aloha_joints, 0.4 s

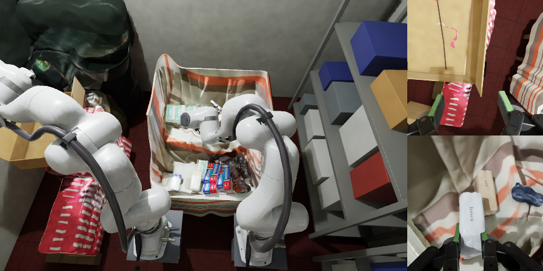R joints 2 35 31 -114 -83 124 134, 599 -49 70, 50 -47 -73, -68 -73 1, 29. L joints 25 17 34 -89 -16 109 45, 421 773 370, 14 5 -99, 31 -95 0, 80. Camera -193 -9 1240, 51 3 -86, 5 -100 0
[0.429, 0.298, 0.587, -1.546, -0.271, 1.904, 0.780, 0.88, 0.033, 0.611, 0.534, -1.998, -1.451, 2.157, 2.343, 0.32]

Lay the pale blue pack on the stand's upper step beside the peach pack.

[0.429, 0.298, 0.587, -1.546, -0.271, 1.904, 0.780, 0.88, 0.063, 0.700, 0.503, -1.934, -1.509, 2.140, 2.373, 0.00]
